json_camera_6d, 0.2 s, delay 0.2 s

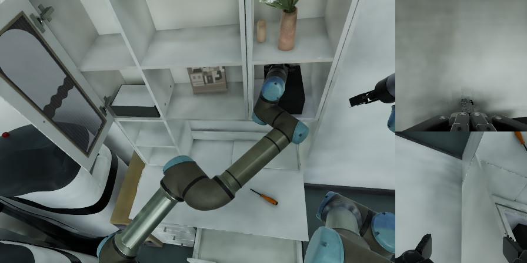R 575 -107 843, 8 12 99, -97 25 5, 87. L 371 -303 1089, 36 -52 77, 93 11 -36, 0. Camera 1388, -18 -58 -79
{"right": {"position": [0.575, -0.107, 0.843], "rotation": [0.246, 0.960, -0.133, -0.966, 0.254, 0.053], "gripper": 0.087}, "left": {"position": [0.371, -0.303, 1.089], "rotation": [-0.107, -0.846, -0.522, 0.925, 0.108, -0.364], "gripper": 0.000}}

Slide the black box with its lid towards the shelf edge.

{"right": {"position": [0.575, -0.107, 0.843], "rotation": [0.246, 0.960, -0.133, -0.966, 0.254, 0.053], "gripper": 0.087}, "left": {"position": [0.372, -0.300, 1.089], "rotation": [-0.105, -0.847, -0.521, 0.925, 0.109, -0.364], "gripper": 0.000}}
